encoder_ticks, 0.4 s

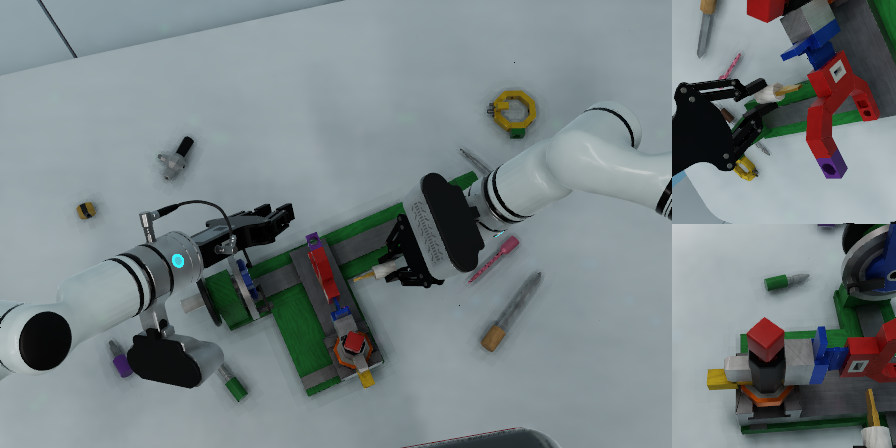R joints 38 92 -126 -72 -95 -59 109, 307 -74 97, -3 53 -85, 100 8 2, 15. L joints -31 -82 135 85 -98 -24 -179, 385 48 167, 35 -68 -64, 37 73 -58, 25. Camera 112 49 1063, 26 -7 -96, -26 -97 0
2481,3097,609,1224,964,1377,3283,15,1690,1118,3580,3016,927,1771,16,25

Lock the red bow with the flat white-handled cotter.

2514,3120,590,1239,939,1375,3303,0,1690,1119,3580,3016,927,1771,16,25
